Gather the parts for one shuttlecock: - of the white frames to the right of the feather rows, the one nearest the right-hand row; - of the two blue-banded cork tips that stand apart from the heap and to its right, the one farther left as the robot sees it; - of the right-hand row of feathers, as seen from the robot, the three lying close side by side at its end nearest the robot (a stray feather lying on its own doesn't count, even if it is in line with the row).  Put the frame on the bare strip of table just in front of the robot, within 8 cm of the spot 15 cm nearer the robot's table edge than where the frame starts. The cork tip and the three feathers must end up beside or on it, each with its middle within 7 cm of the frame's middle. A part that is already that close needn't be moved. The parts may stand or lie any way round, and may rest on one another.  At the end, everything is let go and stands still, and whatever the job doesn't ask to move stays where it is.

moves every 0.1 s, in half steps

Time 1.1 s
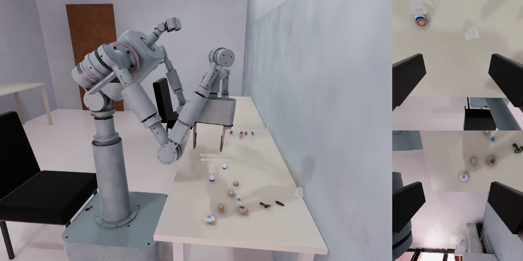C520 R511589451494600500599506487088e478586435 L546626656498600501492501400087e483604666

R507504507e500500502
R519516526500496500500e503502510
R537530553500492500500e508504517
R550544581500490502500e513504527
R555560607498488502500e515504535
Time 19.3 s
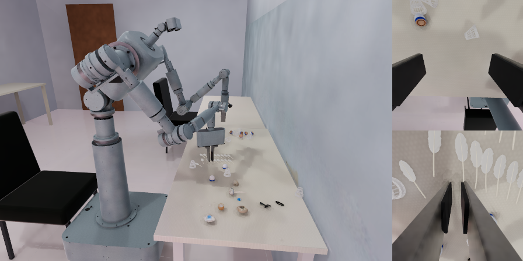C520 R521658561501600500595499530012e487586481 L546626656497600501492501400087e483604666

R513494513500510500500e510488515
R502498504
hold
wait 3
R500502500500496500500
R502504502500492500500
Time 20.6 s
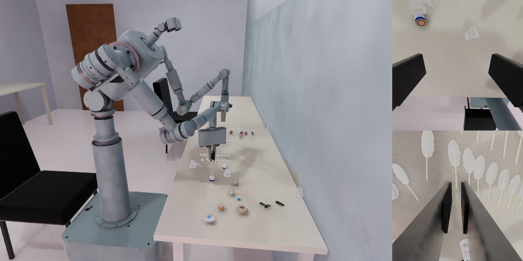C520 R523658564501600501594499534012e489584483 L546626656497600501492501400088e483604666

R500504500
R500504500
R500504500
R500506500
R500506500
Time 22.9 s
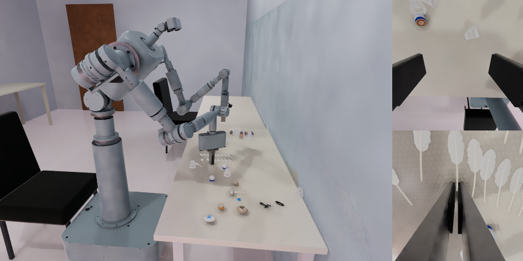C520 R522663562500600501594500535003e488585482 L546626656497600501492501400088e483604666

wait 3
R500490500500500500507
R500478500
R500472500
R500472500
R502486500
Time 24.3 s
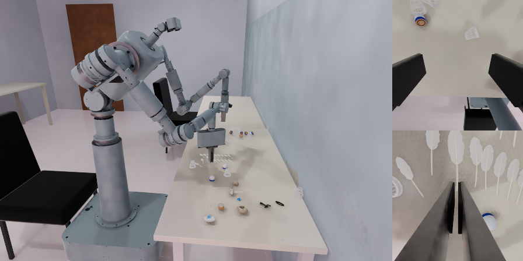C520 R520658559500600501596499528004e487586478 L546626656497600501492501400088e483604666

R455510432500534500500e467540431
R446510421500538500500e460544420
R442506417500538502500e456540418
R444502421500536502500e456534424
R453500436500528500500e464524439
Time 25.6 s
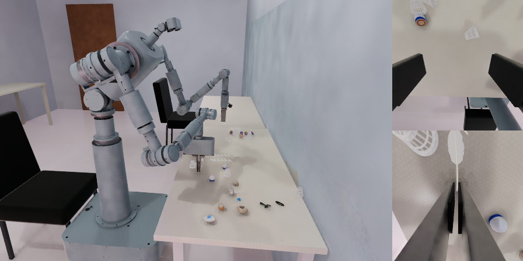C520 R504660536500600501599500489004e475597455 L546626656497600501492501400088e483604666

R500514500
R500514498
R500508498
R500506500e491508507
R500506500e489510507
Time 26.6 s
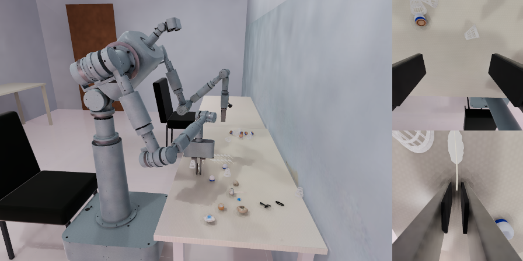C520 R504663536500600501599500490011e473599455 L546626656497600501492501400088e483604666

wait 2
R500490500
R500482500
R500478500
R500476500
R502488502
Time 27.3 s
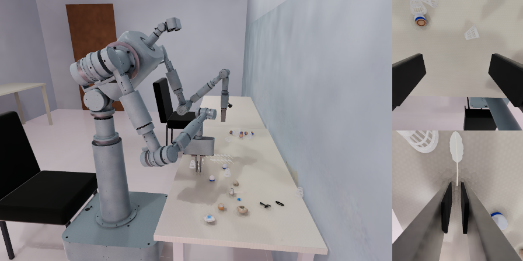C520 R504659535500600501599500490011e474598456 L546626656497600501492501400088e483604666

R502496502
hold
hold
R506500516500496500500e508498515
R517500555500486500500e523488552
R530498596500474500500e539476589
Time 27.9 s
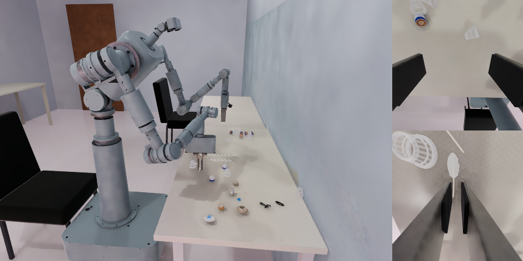C520 R507659543500600501600500497011e477596462 L546626656497600501492501400088e483604666

R532490615500468500500e543466606
R527484608500472500500e536462599
R517488571500482500500e522472564
R507494531500492498500e509488527
R501498506
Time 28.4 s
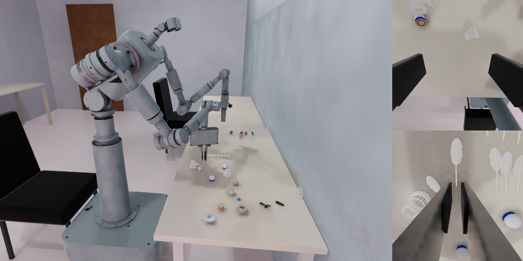C520 R511657562500600501599499515011e483590480 L546626656497600501492501400088e483604666

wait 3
R500502500
R500504502
R500504502
R498504502500498500500
R498504502
R498504502
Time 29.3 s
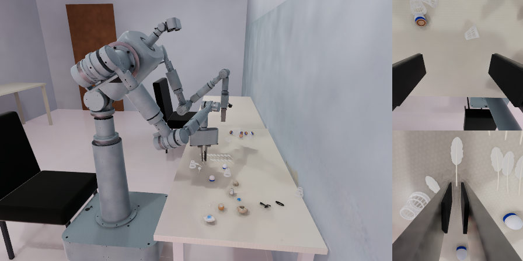C520 R511657562501600500599499515011e483590480 L546626656497600501492501400088e483604666

R500504502
R500504502
R500504500
R500506500
R500506500
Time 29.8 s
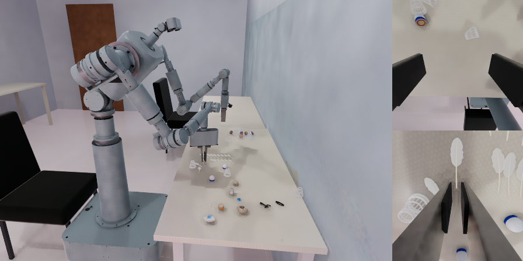C520 R511658562501600501599499515011e483590481 L546626656497600501492501400088e483604666

R500504500
R500504500
hold
hold
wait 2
R500508500500498500500
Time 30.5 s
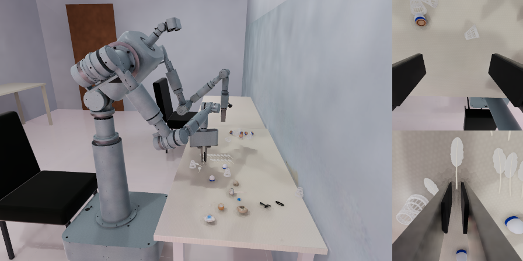C520 R511659562501600501599499516011e483591481 L546626656497600501492501400088e483604666

R500516500
R500518500
R500512500
R500508500
R500508500
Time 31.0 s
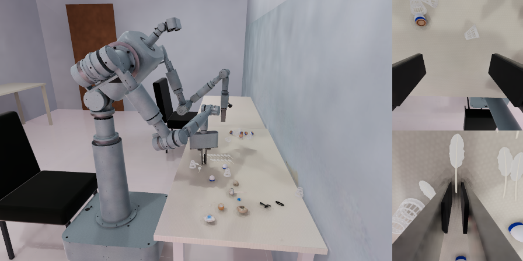C520 R511663563501600501599499516011e482591481 L546626656497600501492501400088e483604666

R500508500
R500504500
R500502500500498500495
R500502500500500500495
R500500500500500500495
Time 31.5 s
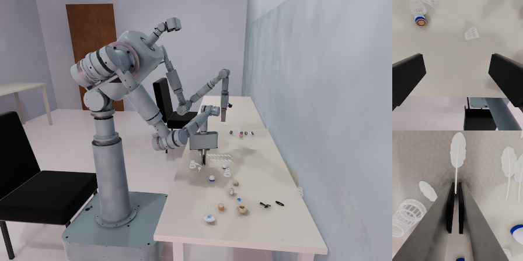C520 R511663563500600501599500517005e482591481 L546626656497600501492501400088e483604666

R500500500500500500495
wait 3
R502490500500500500507
R502478500
R500472500
R500472500
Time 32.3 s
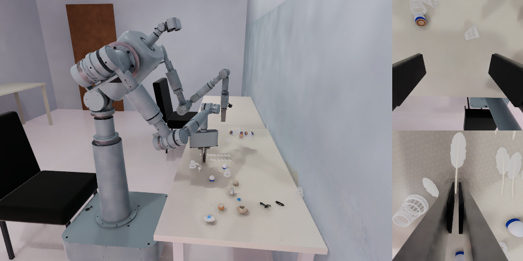C520 R511660562501600500598499517005e483591481 L546626656497600501492501400088e483604666

R500484500
R502496500
hold
hold
R501500494500494500500e499502492
R503504474500482500500e495508474
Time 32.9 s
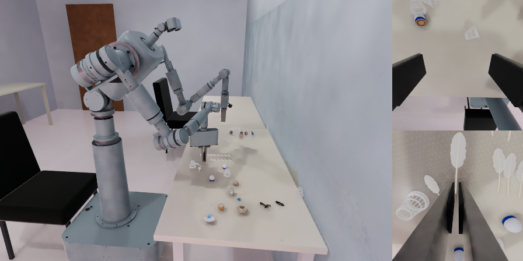C520 R511658561501600500598499521005e483591479 L546626656497600501492501400088e483604666

R505506451500468500500e493512454
R506506439500462500500e491514445
R508506441500466500500e491512449
R504504459500480500500e492508465
R502502482500492500500e497502486
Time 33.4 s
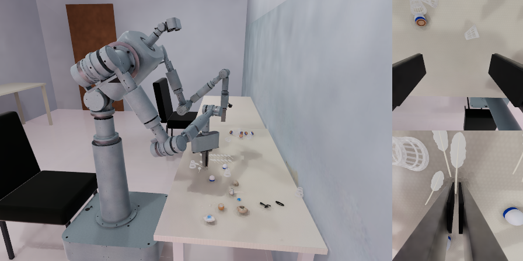C520 R513659549501600500589499546005e481593469 L546627656497600501492501400088e483604666

R502502496
hold
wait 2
R500506500
R500514500
R498516500
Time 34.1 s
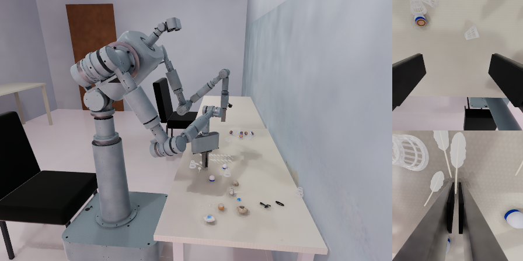C520 R513661549501600501588499547005e481593468 L546627656497600501492501400088e483604666

R498512500
R500510500
R500508498
R500504500500500500514
R500502500500500500506
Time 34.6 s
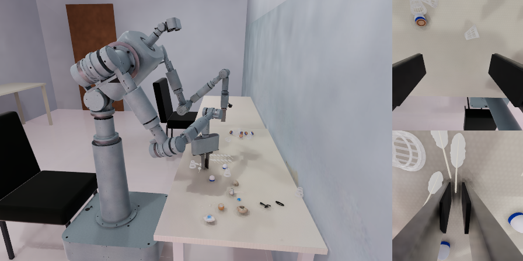C520 R513663549501600501588499547013e480594468 L546627656497600501492501400088e483604666

hold
hold
hold
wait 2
R500490500
R500478500
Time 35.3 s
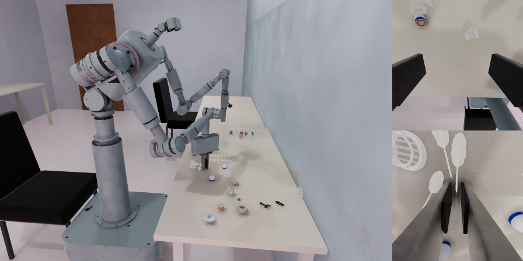C520 R513662548501600500588499547012e480594468 L546627656497600501492501400088e483604666

R500474500500500500531
R502476500500500500531
R502486500500502500515
R500496502
hold
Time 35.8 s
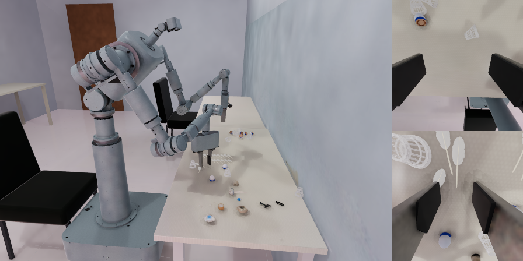C520 R513658548501600500589499547043e482592469 L546627656497600501492501400088e483604666

hold
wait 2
R518498500500506500500e510490503
R560492502498522500500e531470513
R605480504498538500500e553446525
R625468506500546500500e563430528
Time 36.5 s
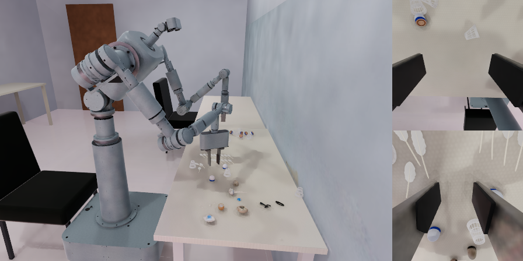C520 R528656549500600500596500527043e488586472 L546627656497600501492501400088e483604666

R613464505502544498500e555432527
R571474503502528498500e534454517
R530488501500512500500e515480509
R506496499
hold
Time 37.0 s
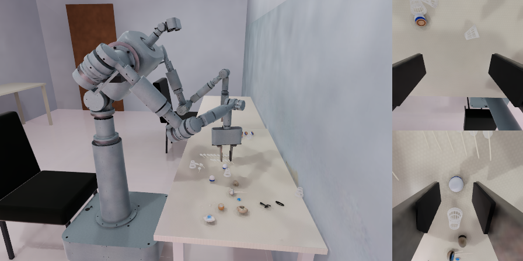C520 R541651550501600500599499510043e495577475 L546627656497600501492501400088e483604666

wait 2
R500512500
R500522500
R498526502
R498526502
R498514500
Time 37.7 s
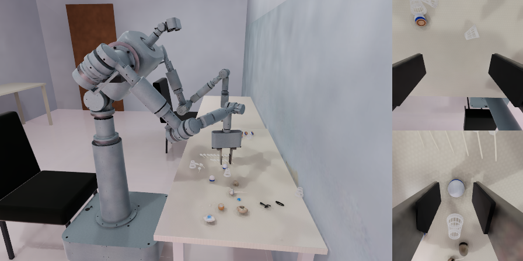C520 R540656550500600501600499509043e494578476 L546627656497600501492501400088e483604666

R498512500
R498518502
R498518500
R498514500
R500514500
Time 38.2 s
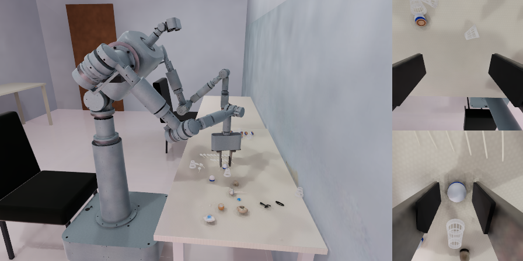C520 R540660550500600501600499509043e493579476 L546627656497600501492501400088e483604666

R500514500
R500512500
R500506500500498500495
R500502500500498500495
R500500500500500500491
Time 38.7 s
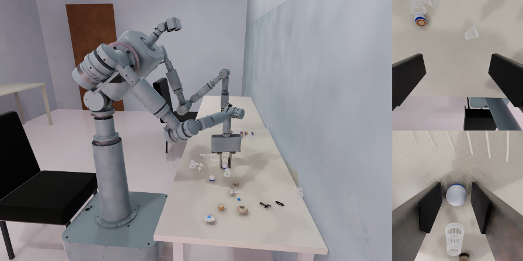C520 R540662550500600501600499510037e493580477 L546627656497600501492501400088e483604666

R500500500500500500491
R500500500500500500491
R500500500500500500491
R500500500500500500491
R500500500500500500491
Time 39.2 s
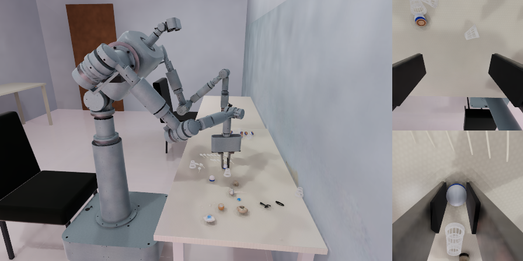C520 R540662550500600501600499510025e493580477 L546627656497600501492501400088e483604666

R500500500500500500491
R500500500500500500495
R500498500500500500495
R500488500500500500495
R500478500500500500505
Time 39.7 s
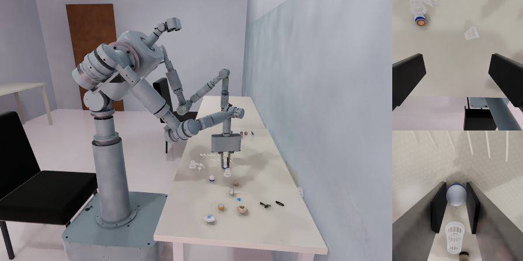C520 R540661550500600500599499510025e493580477 L546627656497600501492501400088e483604666

R500474500
R500474500
R502484500
R502496500
hold
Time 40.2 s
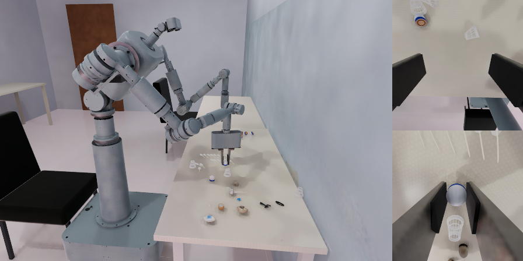C520 R540657550501600500599499510025e494579476 L546627656497600501492501400088e483604666

hold
R492502499e496506496
R467506495e485520487
R435510490498502500500e472538477
R408512485e459552468
R386510481e446560461
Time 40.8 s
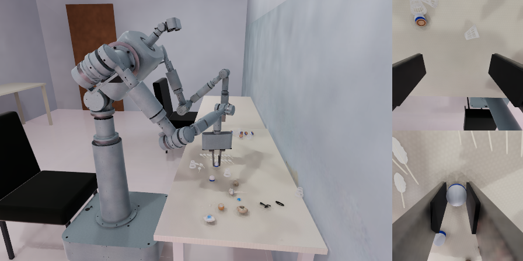C520 R525658548501600500600499509025e487587471 L546627656497600501492501400088e483604666

R375506478500502500500e440562458
R375500476500504500500e438556460
R389494479502504500500e444546465
R410492481e453536470
R444494487502502502500e470522483
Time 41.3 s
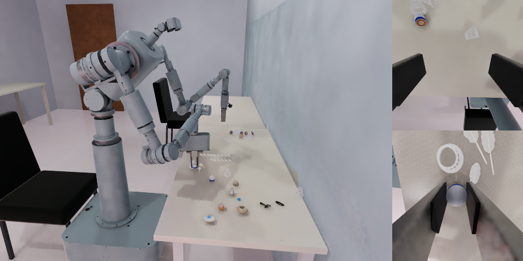C520 R497657543501600500600499506025e474599462 L546627656497600501492501400088e483604666

R477498494e487508493
R496500498
hold
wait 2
R500508500
R498514498
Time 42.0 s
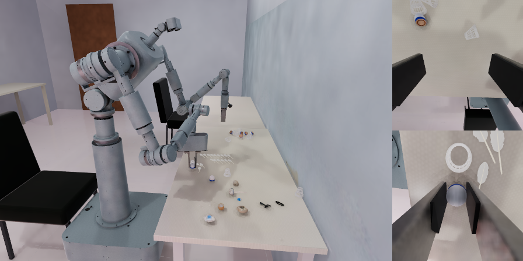C520 R495657542500600501600500505025e472600461 L546627656497600501492501400088e483604666

R496516496
R496516498
R498512498
R500508498
R500508500
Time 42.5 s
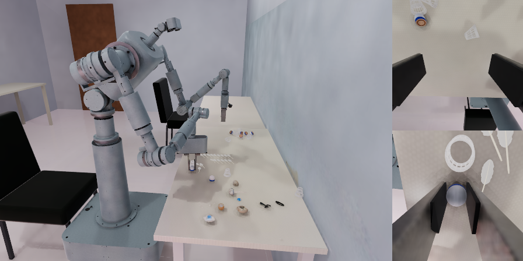C520 R495661542500600501600500505025e471601460 L546627656497600501492501400088e483604666

R500506500500498500514
R500502500500498500513
hold
hold
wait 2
R500490500
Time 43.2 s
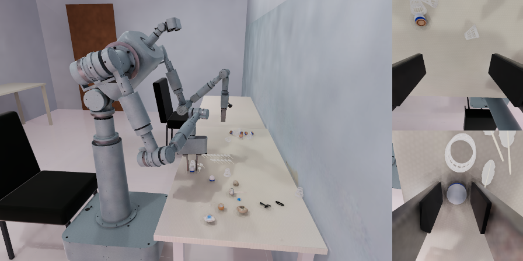C520 R495661542500600501600500506038e471601460 L546627656497600501492501400088e483604666

R500478500
R500474500
R500474502
R502484502
R502494502
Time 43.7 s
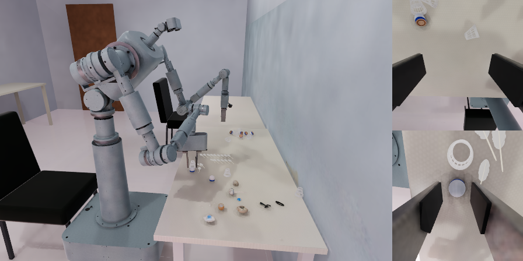C520 R495656541501600500600499506038e473599459 L546627656497600501492501400088e483604666

hold
hold
R502490480e502496484
R507462431500504502500e510484437
R512428374e515466386
R510400340e514446354
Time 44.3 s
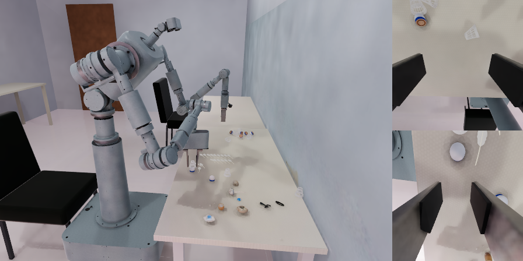C520 R496645524499600501600501505038e474595446 L546627656497600501492501400088e483604666

R502390335e505434349
R494398358500498496500e497434372
R493432406e496454416
R499474466e499480470
R501496492
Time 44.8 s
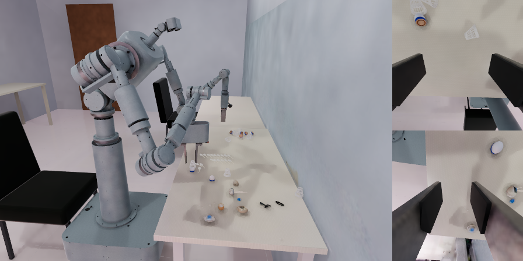C520 R495627499501600501600499505038e474584422 L546627656497600501492501400088e483604666

hold
hold
hold
hold
hold
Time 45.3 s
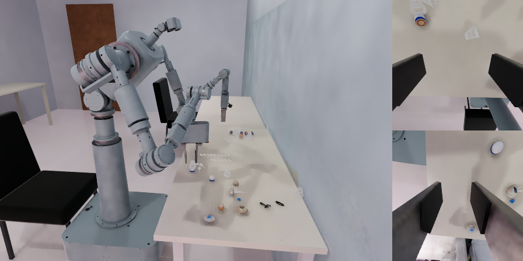C520 R495627499501600501600499505038e474584422 L546627656497600501492501400088e483604666

hold
hold
hold
hold
hold
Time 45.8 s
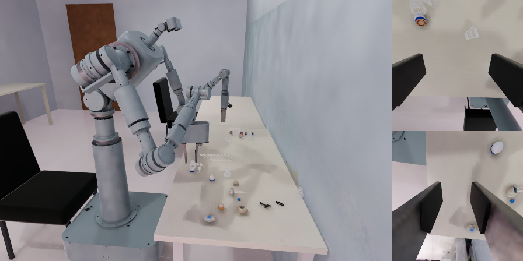C520 R495627499501600501600499505038e474584422 L546627656497600501492501400088e483604666

hold
hold
hold
hold
hold
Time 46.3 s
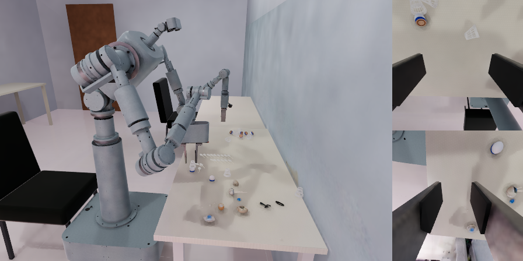C520 R495627499501600501600499505038e474584422 L546627656497600501492501400088e483604666

done
